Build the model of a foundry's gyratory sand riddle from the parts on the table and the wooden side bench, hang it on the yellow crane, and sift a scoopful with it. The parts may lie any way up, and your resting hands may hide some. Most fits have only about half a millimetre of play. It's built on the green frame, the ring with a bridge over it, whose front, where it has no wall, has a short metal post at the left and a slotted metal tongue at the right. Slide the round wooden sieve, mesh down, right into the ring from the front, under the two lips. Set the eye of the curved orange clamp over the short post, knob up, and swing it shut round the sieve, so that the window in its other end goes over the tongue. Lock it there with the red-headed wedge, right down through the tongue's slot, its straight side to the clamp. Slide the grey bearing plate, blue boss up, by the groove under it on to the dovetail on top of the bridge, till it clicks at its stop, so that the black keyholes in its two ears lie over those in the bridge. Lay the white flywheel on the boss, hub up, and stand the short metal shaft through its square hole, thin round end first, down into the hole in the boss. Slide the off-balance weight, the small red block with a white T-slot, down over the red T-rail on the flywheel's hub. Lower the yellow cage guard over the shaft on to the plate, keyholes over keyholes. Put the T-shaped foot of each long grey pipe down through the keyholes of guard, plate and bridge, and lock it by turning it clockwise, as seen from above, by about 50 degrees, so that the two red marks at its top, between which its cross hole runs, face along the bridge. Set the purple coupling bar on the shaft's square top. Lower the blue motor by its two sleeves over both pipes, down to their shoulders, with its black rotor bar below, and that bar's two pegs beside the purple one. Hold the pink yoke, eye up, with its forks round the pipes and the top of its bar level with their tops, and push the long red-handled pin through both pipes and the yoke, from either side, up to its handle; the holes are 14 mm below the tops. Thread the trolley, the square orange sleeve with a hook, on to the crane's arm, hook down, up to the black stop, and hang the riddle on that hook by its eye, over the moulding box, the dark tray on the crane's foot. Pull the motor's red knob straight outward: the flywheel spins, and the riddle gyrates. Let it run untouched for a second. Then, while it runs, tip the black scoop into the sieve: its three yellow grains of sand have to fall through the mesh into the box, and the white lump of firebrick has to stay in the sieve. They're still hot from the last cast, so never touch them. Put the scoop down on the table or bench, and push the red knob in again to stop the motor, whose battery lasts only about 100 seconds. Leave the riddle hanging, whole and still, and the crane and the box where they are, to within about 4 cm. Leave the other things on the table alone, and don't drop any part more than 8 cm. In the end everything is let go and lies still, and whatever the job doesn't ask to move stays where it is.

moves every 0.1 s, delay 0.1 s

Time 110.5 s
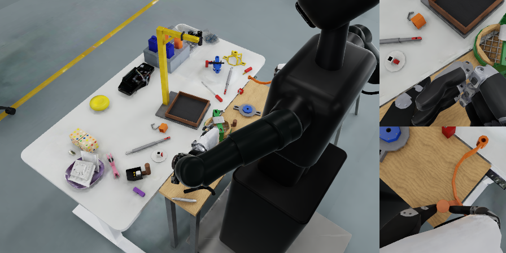C552 R607769531450587494488500599016e684705474 L512758433466581547590513542033e504674347

L473499481499492506500
L473500482499492507500e509498484
L472501481499493507500e510499483
L474502481499493506500
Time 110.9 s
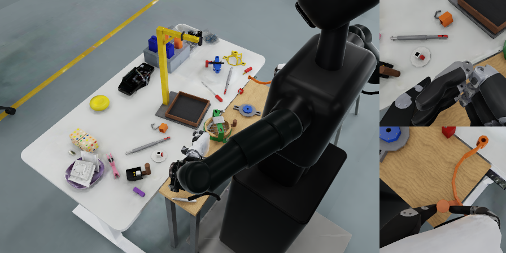C552 R607769531450587494488500599016e684705474 L501758425454578542583522551033e507671341

L472503481498493507500
L472504480498493508500
L474504482498494508500
L484503488498497504500
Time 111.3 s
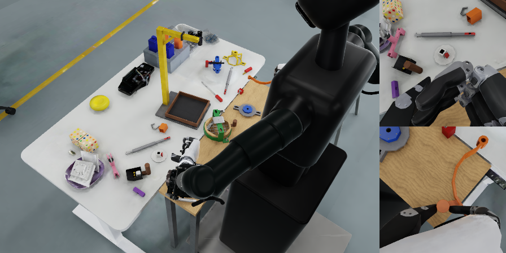C552 R607769531450587494488500599016e684705474 L490759418442573535575531558033e509670338

L488504491499498503500e506506494
L487505492499497504500e506508493
L489508490498497503500
L492506493499498503500
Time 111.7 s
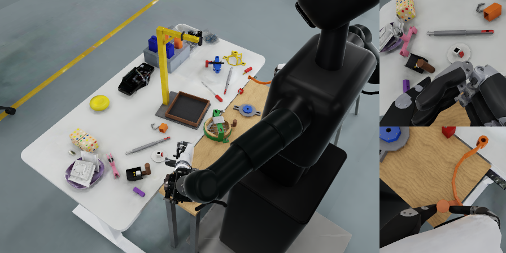C552 R607769531450587494488500599016e684705474 L484760414436571532571537560033e511671336

L492504495
L494504496500499502500
L495504497
L496504497499499501500e505506496
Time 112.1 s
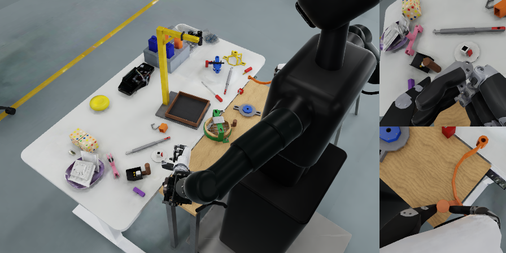C552 R607769531450587494488500599016e684705474 L481762412433568530568540561033e511673336

L495503496499499502500e506507495
L497503496
L499503498
hold
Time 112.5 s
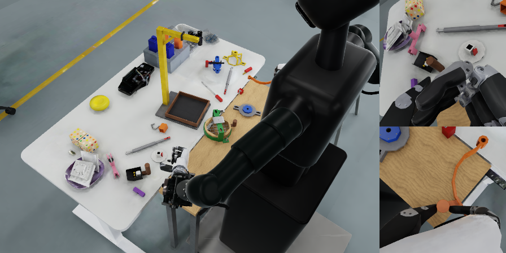C552 R607769531450587494488500599016e684705474 L479763410432567528567542562033e512674335

hold
hold
R493486489500492502490
R487472479500485503490
R490479481501486502490e509490493
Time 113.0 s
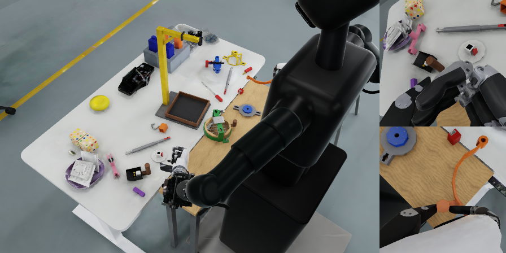C552 R605765528449585491481499598016e685703474 L479763410432567529567542562033e512674335

R494491487501490501490e503498489
R494496487499493501490
R493494489500493501490
R494495491500493501490
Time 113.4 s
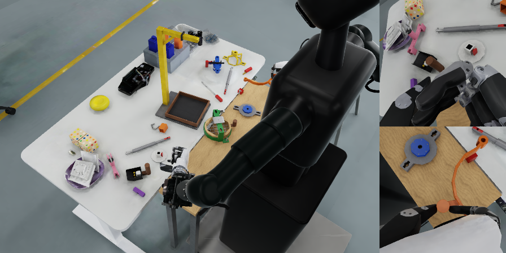C552 R602760522449584484467498594016e688700472 L479763410432567529567542562033e512674335

R494497490500493500490e500501494
R493497489500492500490e499502494
R491496488500492502490
R493496489500492501490
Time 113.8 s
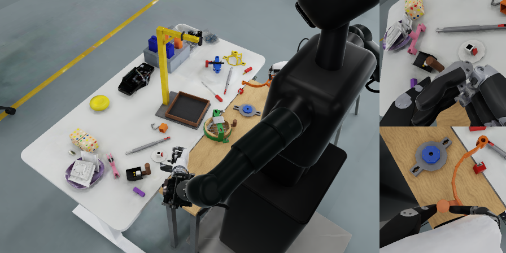C552 R599759518450584478457497590016e688700471 L479763410432567529567542562033e512674335

R495498492500494500490
R494498491500494500490
R492498489501492501490
R491497489501491501490
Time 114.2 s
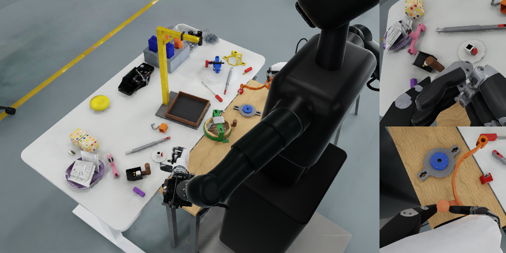C552 R596758514452584474448497585016e689699473 L479763410432567529567542562033e512674335

R491497490501491501490
R493497493500493501490
R493498492500494500490
R492499490501493500490
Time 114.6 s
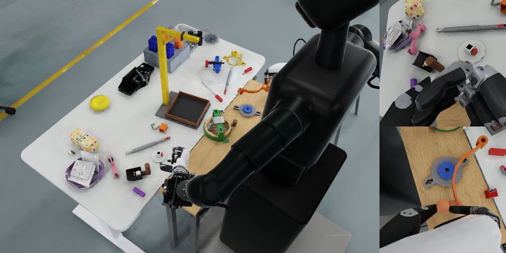C552 R593757510454583469439496579016e689698475 L479763410432567529567542562033e512674335

R490498489501491501490
R491498490501491501490
R494499493501494500490
R493500493501494500490
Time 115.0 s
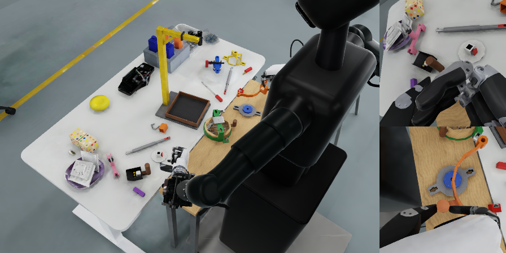C552 R590756505457583465431495572016e688698478 L479763410432567529567542562033e512674335

R491500490501492500490
R491500490501491500490e497498516
R491500490501491500490e496497517
R493499494501494500490
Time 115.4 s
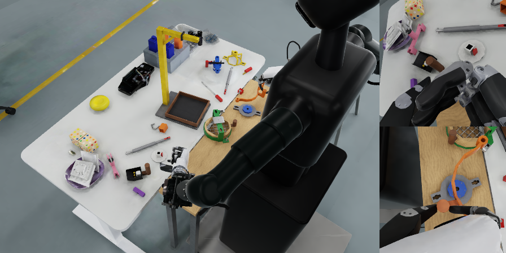C552 R587757501461583460423495564016e687698481 L479763410432567529567542562033e512674335

R493500494501494500490
R492501491501492500490
R491502490502492500490
R490502490502492500490
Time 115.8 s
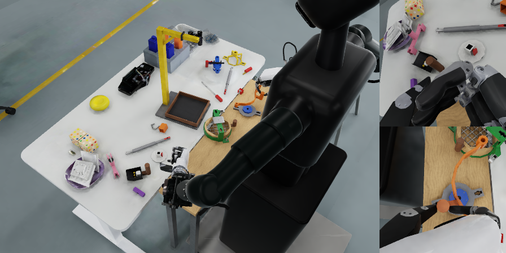C552 R584757497466584458417494555016e686698485 L479763410432567529567542562033e512674335

R492501492501493500490e493499516
R492501493501494500490e493498518
R492502494502493499490
R490502492502492499490
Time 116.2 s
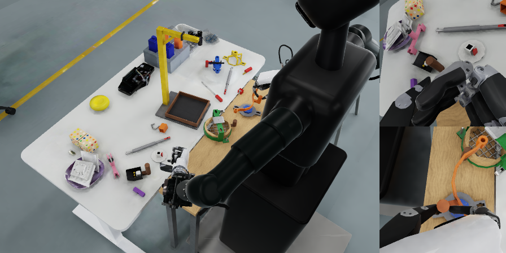C552 R581758492471585455412494547016e683699490 L479763410432567529567542562033e512674335

R490502491501492500490
R491502492501493500490
R492504492501494499490e489501514
R491505491501493500490e488501516
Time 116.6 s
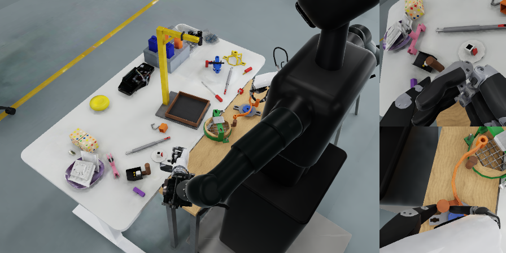C552 R578760487477585453407495537016e679701493 L479763410432567529567542562033e512674335

R490504495502493500490
R490505493502493499490
R490505491502493499490
R492502495501496500490e490500512
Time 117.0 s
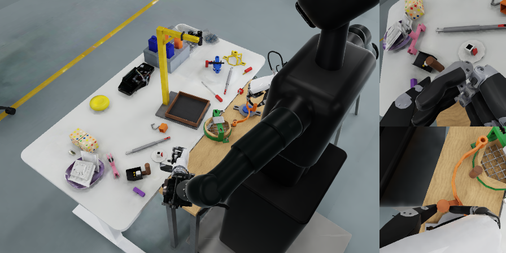C552 R575762484483587453404496527016e675702498 L479763410432567529567542562033e512674335

R493504496500497500490e490498513
R494508499502496500490
R494509497502495500490
R493508495501496500490
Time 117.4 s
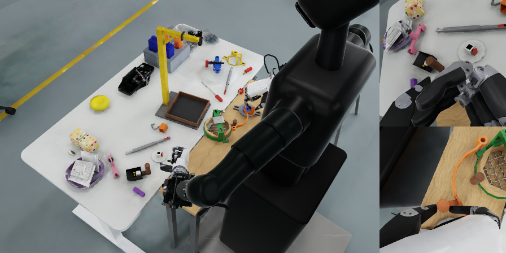C552 R573765481487587453402496521016e671703501 L479763410432567529567542562034e512674335

R494506497500497500490
R495505497500498499490e489498511
R494506498501498499490e488497513
R493503505
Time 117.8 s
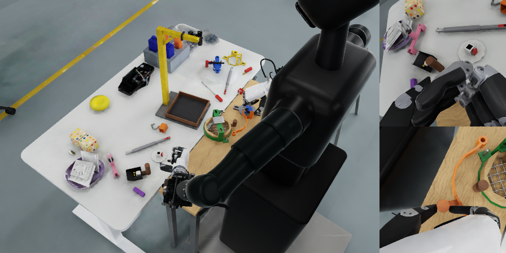C552 R572768478490587452401498517016e667704503 L479763410432567529567542562034e512674335

R493503503501498501490
R494504501
R493504501500498500490
R494503501e489497510
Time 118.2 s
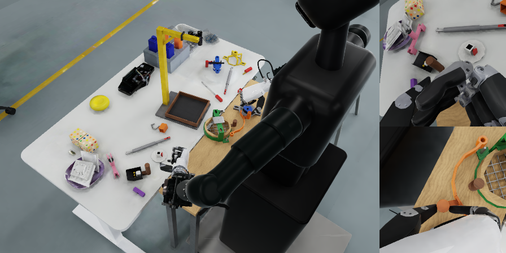C552 R569769479491587452401497514016e664704505 L479763410432567529567542562034e512674335

R495502501e490496510
R494501506
R495502503501499500490
R495502501
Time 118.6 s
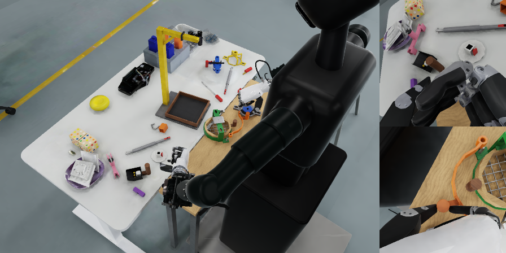C552 R568770479491587452401497513016e661704507 L479763410432567529567542562034e512674335

R495502501500498500490
R496503500e492497507
R497502501e493496507
R495500505
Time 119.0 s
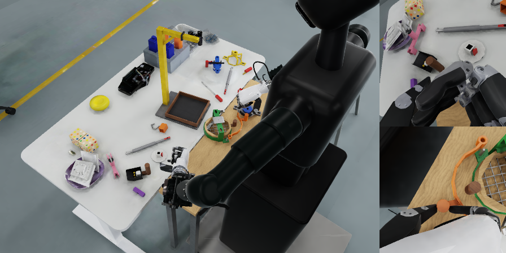C552 R566772478493587451401498511016e659704508 L479763410432567529567542562034e512674335

R496502503501499501490
R496503501
R495502501
R495502501500499500490
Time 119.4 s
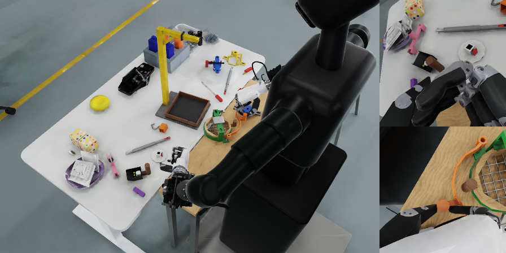C552 R565772479492587452401497510016e657704509 L479763410432567529567542562034e512674335

R496502501e493497506
R498501501e495496506
R498498504
R499499503
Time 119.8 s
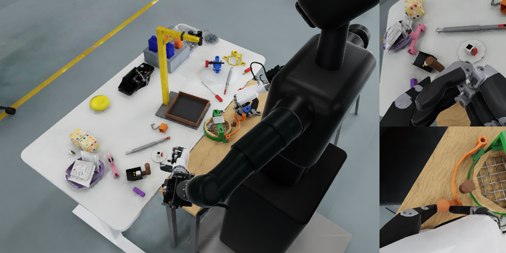C552 R564773479493587452400497509016e656704510 L479763410432567529567542562034e512674335

R500500501
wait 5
R500501501
R501502501499500500490
hold
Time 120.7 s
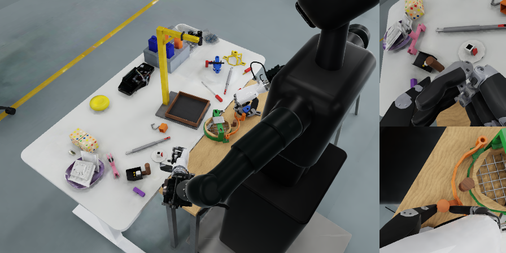C552 R564773480493587452401497510016e655704510 L479763410432567529567542562034e512674335

hold
hold
hold
R500499500
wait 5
R499500500
R498500501
hold
hold
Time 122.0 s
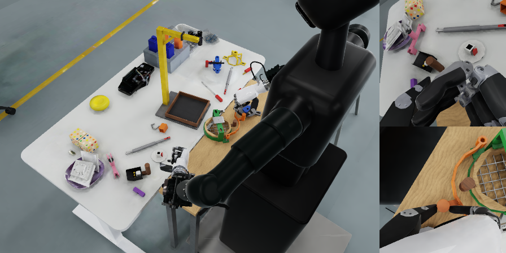C552 R564773480493587451400497509016e655703510 L479763410432567529567542562034e512674335

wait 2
R500501500
R500503500
R500505500
R501505499
R501504499
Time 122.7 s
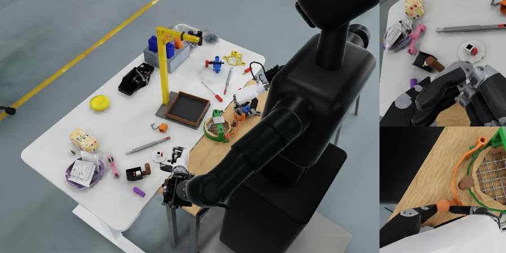C552 R564774480493587451401497510016e655704510 L479763410432567529567542562034e512674335

R501505499
R501506499
R501506499
R501505499e496499503
